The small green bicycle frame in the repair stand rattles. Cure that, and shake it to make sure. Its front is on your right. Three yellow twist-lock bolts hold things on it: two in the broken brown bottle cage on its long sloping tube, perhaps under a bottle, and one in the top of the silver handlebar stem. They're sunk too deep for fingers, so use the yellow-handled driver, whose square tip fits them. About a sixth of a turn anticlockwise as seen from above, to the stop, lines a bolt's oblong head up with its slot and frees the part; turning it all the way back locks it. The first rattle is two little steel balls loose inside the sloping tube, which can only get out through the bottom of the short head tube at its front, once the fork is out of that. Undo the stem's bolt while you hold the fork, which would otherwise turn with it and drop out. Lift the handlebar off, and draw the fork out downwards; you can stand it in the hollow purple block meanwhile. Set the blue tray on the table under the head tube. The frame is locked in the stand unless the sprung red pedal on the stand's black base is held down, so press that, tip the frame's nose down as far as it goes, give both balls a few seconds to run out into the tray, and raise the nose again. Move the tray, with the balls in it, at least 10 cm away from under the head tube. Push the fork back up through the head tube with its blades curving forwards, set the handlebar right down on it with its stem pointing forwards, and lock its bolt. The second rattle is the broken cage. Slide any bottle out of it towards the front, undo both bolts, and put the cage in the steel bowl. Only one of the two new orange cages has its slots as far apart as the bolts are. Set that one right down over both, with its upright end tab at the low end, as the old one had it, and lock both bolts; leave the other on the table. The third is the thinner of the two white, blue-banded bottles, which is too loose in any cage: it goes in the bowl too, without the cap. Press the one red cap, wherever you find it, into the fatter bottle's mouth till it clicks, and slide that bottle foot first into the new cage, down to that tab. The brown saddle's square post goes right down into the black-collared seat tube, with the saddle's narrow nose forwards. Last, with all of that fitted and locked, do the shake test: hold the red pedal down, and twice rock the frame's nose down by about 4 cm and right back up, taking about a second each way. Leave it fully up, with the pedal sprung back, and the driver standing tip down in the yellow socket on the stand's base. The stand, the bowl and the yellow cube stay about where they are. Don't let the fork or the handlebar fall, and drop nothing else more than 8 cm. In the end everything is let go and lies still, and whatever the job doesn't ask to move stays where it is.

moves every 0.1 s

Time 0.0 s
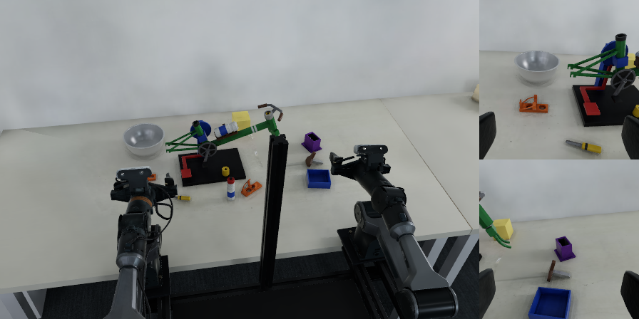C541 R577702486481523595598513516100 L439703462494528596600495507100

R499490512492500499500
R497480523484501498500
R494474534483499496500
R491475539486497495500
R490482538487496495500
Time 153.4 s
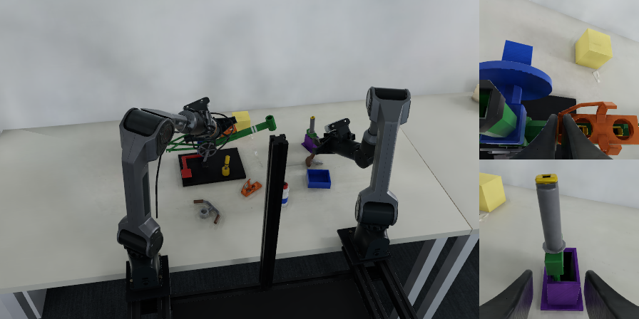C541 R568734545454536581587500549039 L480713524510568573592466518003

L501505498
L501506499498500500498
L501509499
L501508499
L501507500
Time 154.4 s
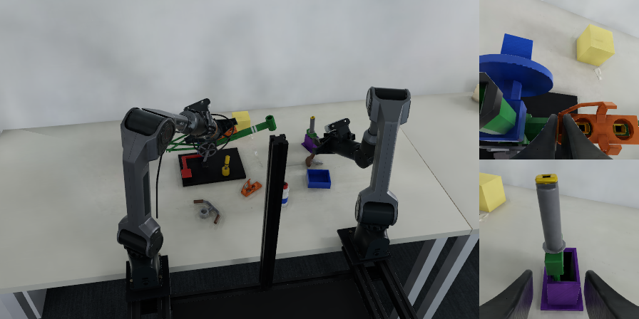C541 R568734545454536581587500549039 L481715524510569572592466519003

L501504502
L501503502
L501501502
L501502501497501502498
L501503501493501504498
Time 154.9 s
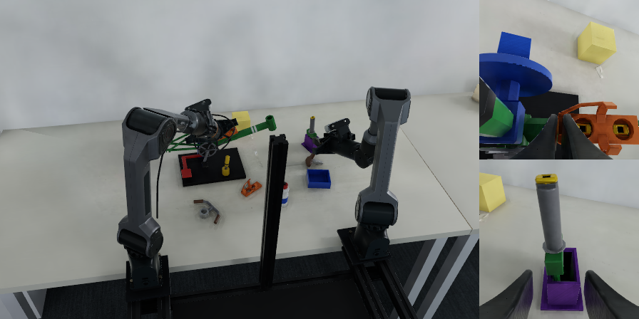C541 R568734545454536581587500549039 L481716524510570570593468519003

L502503501494501503498
L501502500496501502498
L500503500
L500503500
L500503500
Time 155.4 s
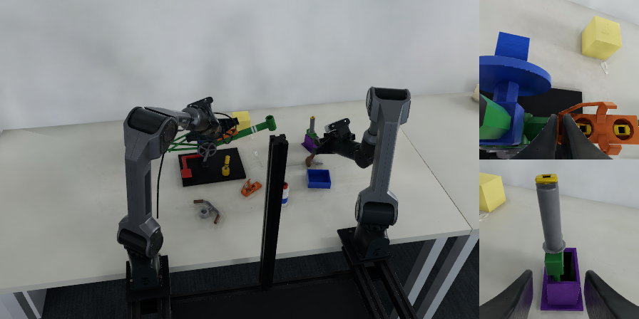C541 R568734545454536581587500549039 L481716525508573567594472520003

L500503500
L500503500
L500503500
L500502500
L500502500
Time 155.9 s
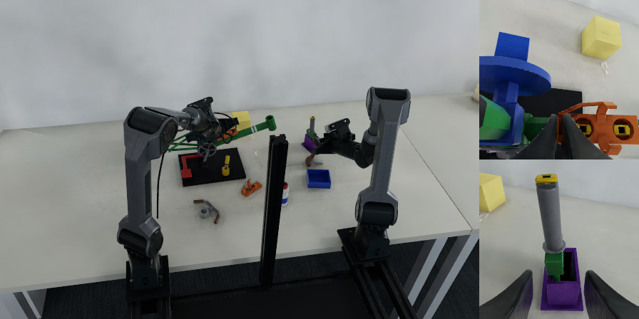C541 R568734545454536581587500549039 L481716525508574567594472520003

L500502500
L500502500
L500502500
R492495498499507497510 L501502500500500500517
R485491496499514495510 L501502500500500500517
R484492487496520493515 L496487496500500499511
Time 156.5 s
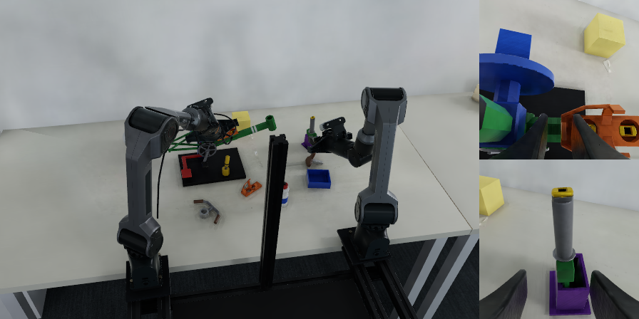C541 R565731544462538584591497542051 L481717525508574566594472520018

R490495479494523493511 L493469492
R497500482494517496505 L493471492
R501504476492515497510 L494477495
R501507467491515498510 L496485499
R499507468491513498505 L496487500
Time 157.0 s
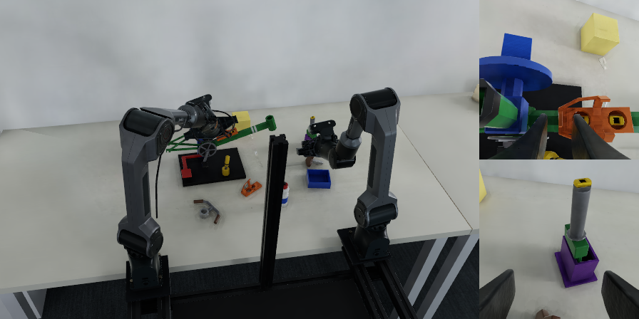C541 R562730534484546587598494521068 L480713522509575565594472519018

R502510465490512499511 L496487500502498500500
R503511462488511500510 L497489500
R503513457487511500505 L499493500
R504516455486511501509 L500497500
R504517454486510502509
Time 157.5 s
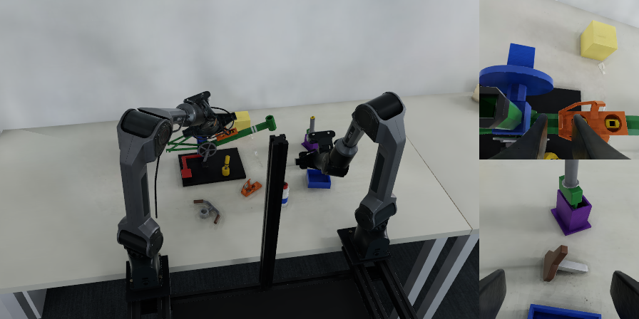C541 R563733518497559581600496506084 L479710523508574567594472520018

R504516457487508502500
R503513468490506501500
R503512473491504501508
R502510476492503502508
R501510477492502502500
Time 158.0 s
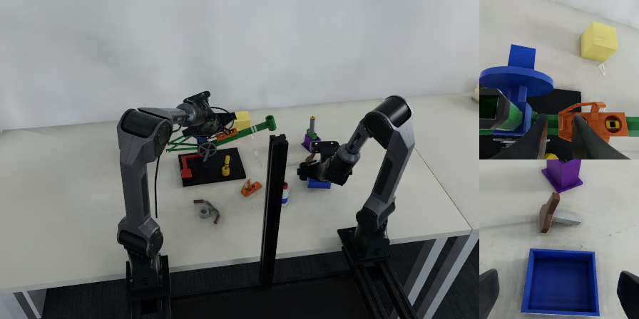C541 R564737506501567574600499499094 L479710523508574567594472520018

R500509479493502501500
R500508482494502501500
R500507485495502501500
R500507487495501501500
R499507488495500501500
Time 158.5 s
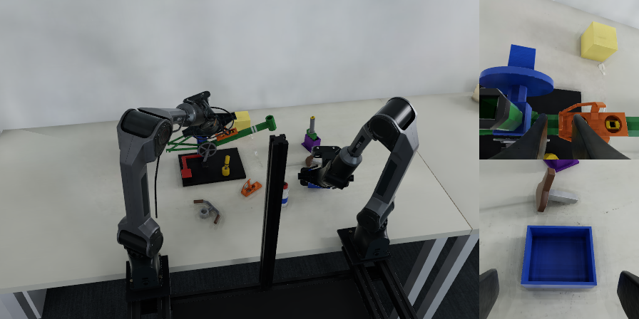C541 R565739500503571570600500496094 L479710523508574567594472520018

R500506487495500501500
R500506487495500501500
R499505490496500500500
R499505493
R498504495
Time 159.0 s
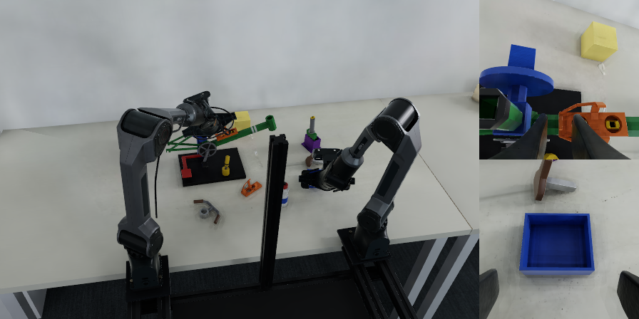C541 R565740498503573568600501495094 L479710523508574567594472520018

R498503496
R498503497
R498503497
R498503497
R499502498
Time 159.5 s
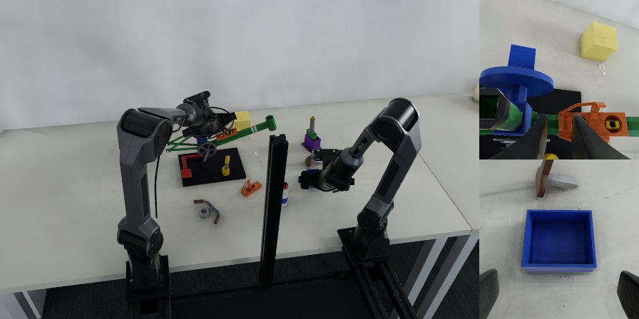C541 R564740497502574567600501496094 L479710523508574567594472520018

hold
hold
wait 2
R502508506
R503515513
R501516515
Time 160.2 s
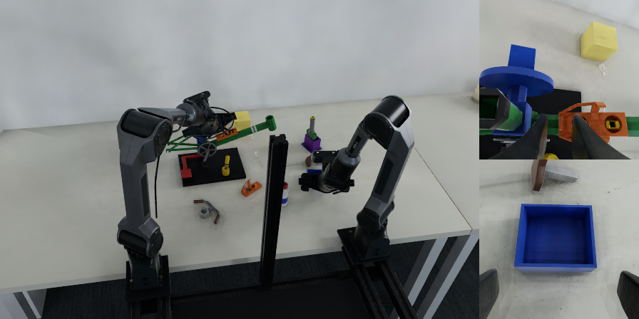C541 R565744498503576565600499496094 L479710523508574567594472520018

R499513516
R498509516503500502500
R497507517503500502500
R496502514503500502500
R496498510503500502500
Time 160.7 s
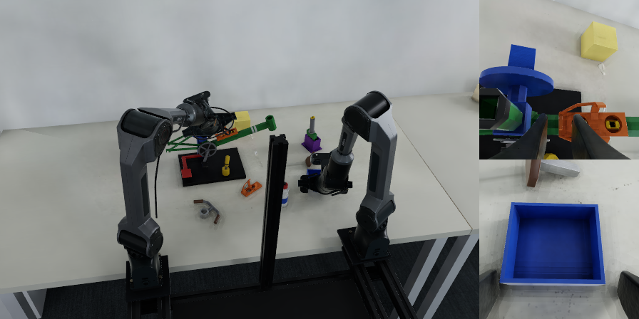C541 R566749501503576565600499496094 L479710523508574567594472520018

R497497507503500502500
R498497506503500501500
R498497506503500501460
R499496506503500501460
R499497504502500501460
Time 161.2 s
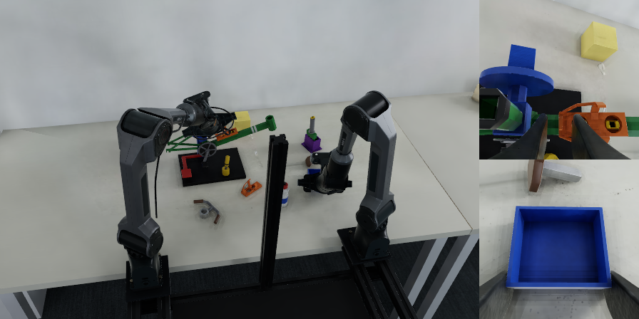C541 R565748502502575566600500496072 L479710523508574567594472520018

R499498503501500501460
R499498502501500500460
R499499502501500500460
R493485504501498500490
R487471506500496500490
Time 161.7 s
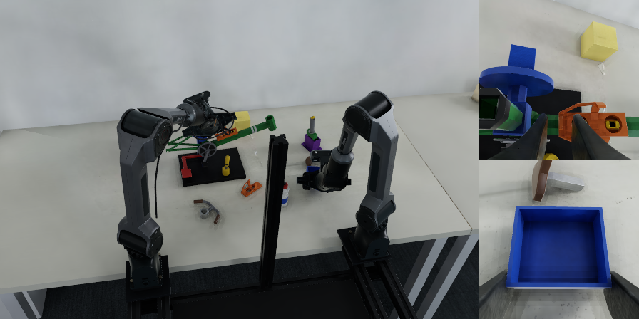C541 R564745504501574568600501497072 L479710523508574567594472520018

R475469507499492499490
R467476505498488499490
R462482504497486499490
R458489507498485500490
R456495509498485500490
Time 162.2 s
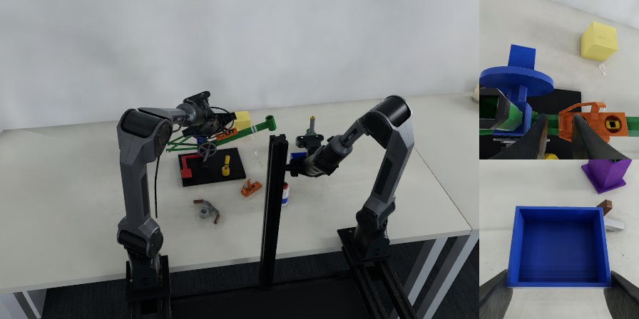C541 R551736509492573567599501511072 L479710523508574567594472520018

R455500510499485501490
R458506514498485500490
R460510518499486499490
R461512521499488500490
R468512523499491500490
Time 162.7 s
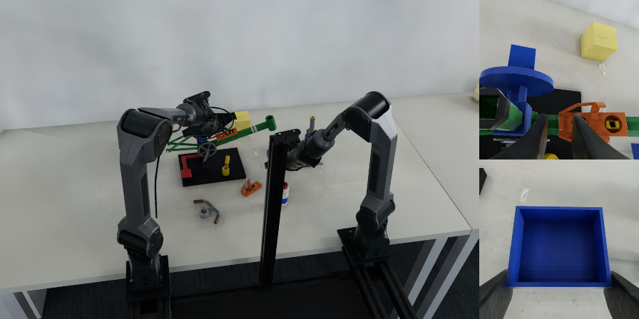C541 R535739518481573565596500529072 L479710523508574567594472520018

R474511521498493500490
R479510517498495500490
R483508514498496500490
R486507511498497501490
R489507507499497501490
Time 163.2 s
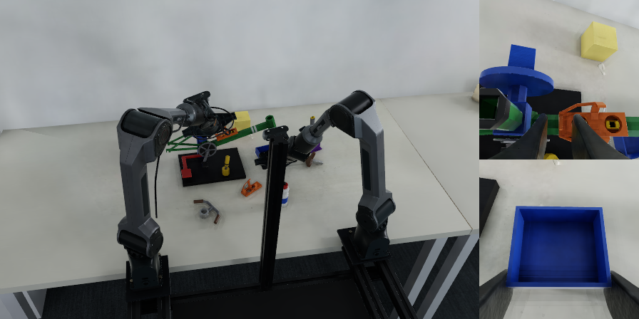C541 R527742525477574564594500534072 L479710523508574567594472520018

R492508504
R494509503
R495507503
R495506504
R495505505500499500490
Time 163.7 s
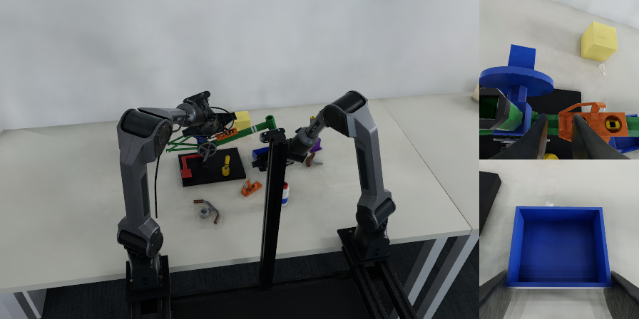C541 R525746526476575562594501535072 L479710523508574567594472520018

R496504504
R498501503
hold
R499499502
hold
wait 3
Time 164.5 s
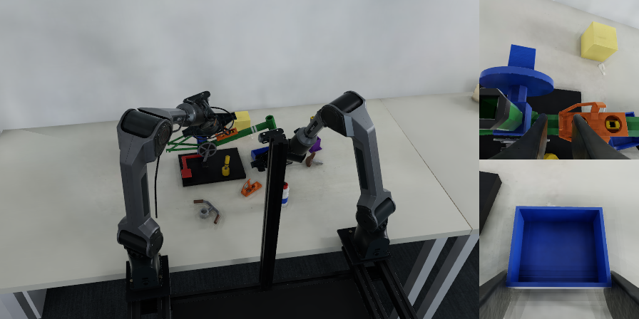C541 R524747527476574562593501536072 L479710523508574567594472520018

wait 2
R500504496 L504499487501507501500
R500508493500499500490 L508499473502514501500
R501508493500499500523 L500504465503518503494
R501507493499499500523 L492509464504518504494
R501504495499499499519 L490509473503514503500
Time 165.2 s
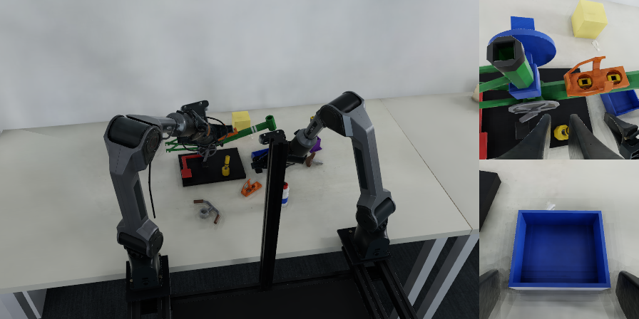C541 R524748527475573563593502536092 L478711511517573566597476502013

R501494489498498499500 L483512480503510504500
R502484483498497499500 L478516484503507505500
R502479480497496499500 L475518485503506505500
R497480475495492500494 L473522489503506507494
R492484470493488500494 L472524493503506508494
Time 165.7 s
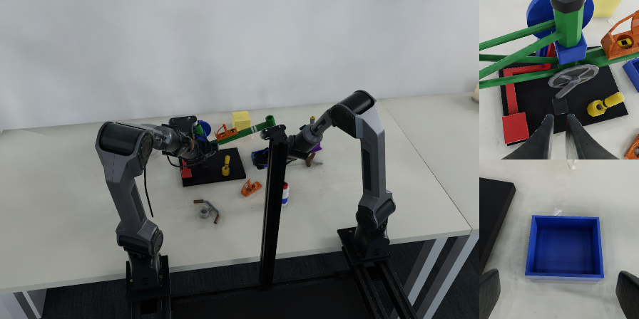C541 R524740523471574561592503540090 L467719504516573566598484493007

R489488469492486500500 L475523495503505508500
R487486469492483499493 L480529502502507510495
R487483469493481499493 L483536508501508513495
R488484473494483499500 L487534510501506512500
R488477476496481498493 L491521507501503507500
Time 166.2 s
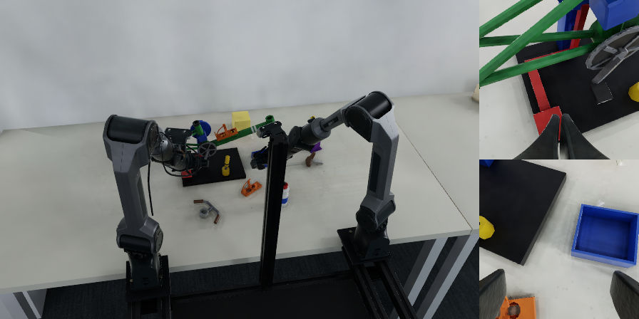C541 R519733513459578547582508557080 L459730505512575565599498483000

R488469478497479497493 L494510504501501503500
R492475483498484497500 L497505502
R495472488498485496491 L499504501
R498468492499485494492 L499504500
R499470494499487494500 L499504500
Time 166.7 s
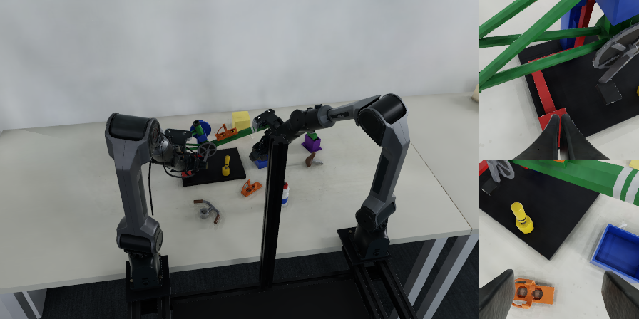C541 R515720509453581536566505575068 L459731506512574566598501482000

R503469501500488491490 L499503500
R507468507501489489490 L499502500
R509467511502490488495
R513470516502493487492
R516474521501496486492
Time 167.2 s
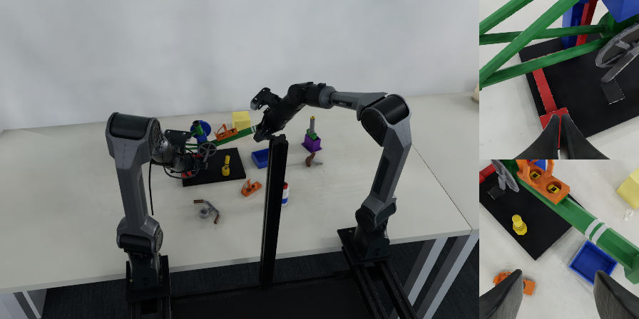C541 R517705516459585534555493583053 L458732506512574566598500482000

R517480523500498486500
R514490515499499489500
R513495513498500490493
R512498512498501491493
R511498513498501492500
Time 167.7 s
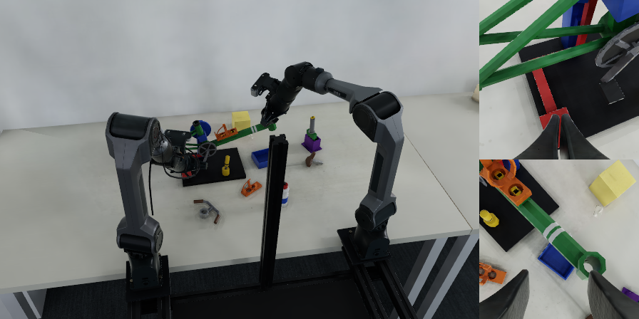C541 R522699525471589535553484583045 L458732506512574566598500482000

R510499510498501493500
R508500508498501494500
R507501506498501495500
R507501505498501495500
R506500504498501496500
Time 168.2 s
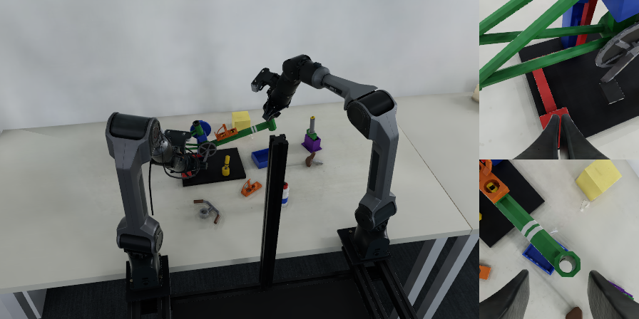C541 R524698529477591536553481583045 L458732506512574566598500482000

R506500504498501496500
R506501503498501496500
R505502501498500497500
R503503498498500498500
R502503497
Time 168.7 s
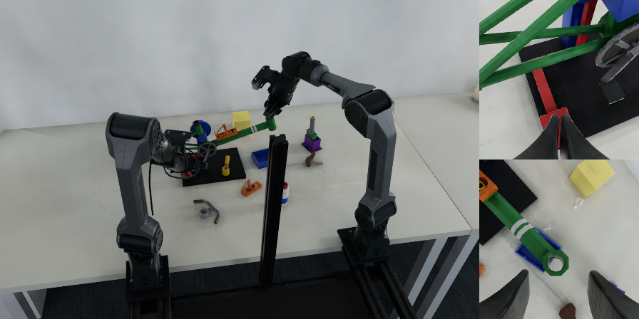C541 R525697531480591536553479582045 L458732506512574566598500482000

R501503497
R501503497
R502503497
R501502497
R501501498
hold
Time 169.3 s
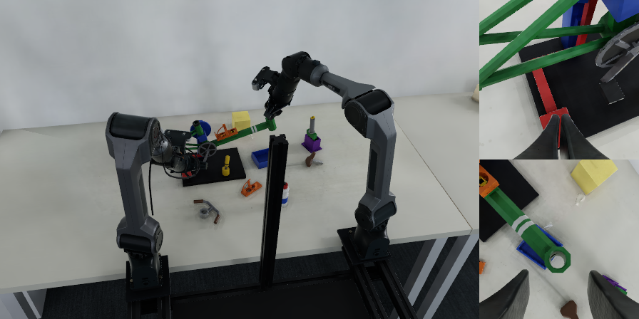C541 R526698530481592535553480582045 L458732506512574566598500482000

hold
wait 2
R497511504 L501502500
R495521508 L501504500
R495522509 L501505500
R496520508 L500505500
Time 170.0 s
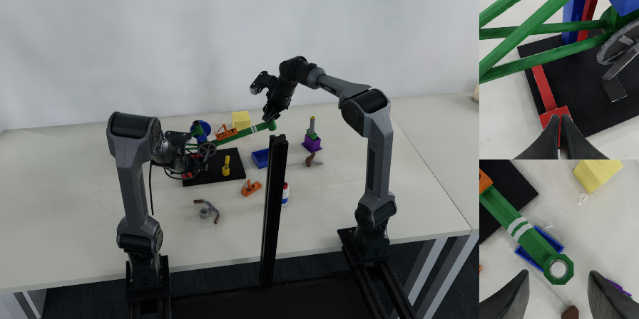C541 R525703532481592534553480583045 L458733506512575565598500482000

R497515506 L500505500
R496513506 L501505500
R497509504 L501505500
R499505503 L501505500
R499503501 L501505500
